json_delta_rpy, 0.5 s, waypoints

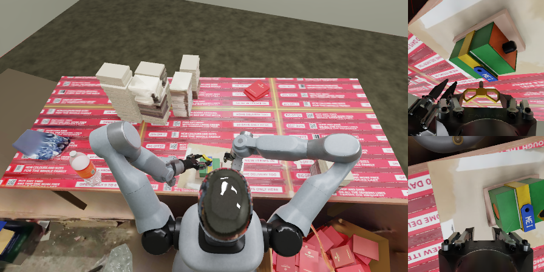R 414 -61 104, 24 15 -96, 23 95 21, 34. L 416 57 140, 52 -65 -55, 66 72 -23, 66. Camera -154 36 1192, 56 3 -83, 3 -100 -2

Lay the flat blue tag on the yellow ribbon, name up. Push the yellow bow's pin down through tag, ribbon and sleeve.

{"right": {"position": {"x": 0.0, "y": 0.8, "z": 0.1}, "rotation": {"roll": 0.0, "pitch": 0.1, "yaw": -0.1}}, "left": {"position": {"x": -5.6, "y": -12.8, "z": -3.9}, "rotation": {"roll": 5.6, "pitch": -10.8, "yaw": -15.4}, "grip": 0.54}}
